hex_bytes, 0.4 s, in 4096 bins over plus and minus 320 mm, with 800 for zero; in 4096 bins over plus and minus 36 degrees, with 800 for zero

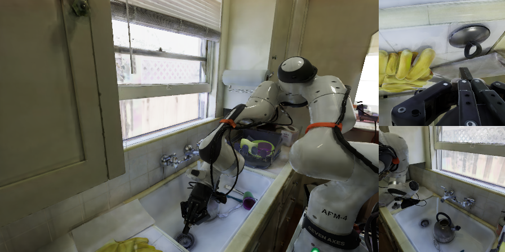R -4 524 507, -42 65 -64, 76 -14 -64, 0. Camera 614, 0 28 96, 100 -1 0

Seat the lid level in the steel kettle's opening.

8037FD80080280380BFF3
